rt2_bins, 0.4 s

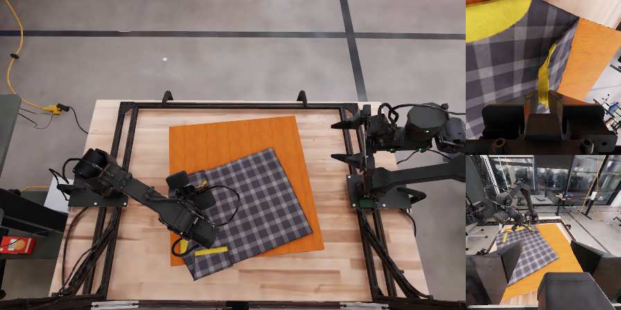R 25 -240 374, 12 94 -33, 99 -13 0, 80. L -45 145 149, 65 -8 -76, 72 40 57, 11. Camera -307 19 1024, 41 0 -91, 1 -100 0

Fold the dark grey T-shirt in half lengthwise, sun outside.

0 128 128 128 128 128 128 0 126 126 123 129 130 132 255
